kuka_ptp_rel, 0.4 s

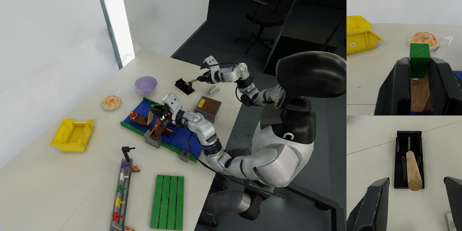R joints -39 -31 -23 -18 91 80 -78, 359 -261 152, 79 -30 -53, -34 -94 1, 42. L joints -46 -3 -3 -22 -12 65 26, 426 72 202, 99 -2 -13, -2 -100 1, 12. Camera 143 435 701, 31 -56 -77, -88 -48 0

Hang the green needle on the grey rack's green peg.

R: GRIP(41.7)
L: PTP_REL {A1 -2.02, A2 4.26, A3 9.58, A4 -5.40, A5 -2.43, A6 10.56, A7 -1.45}
L: GRIP(0.0)
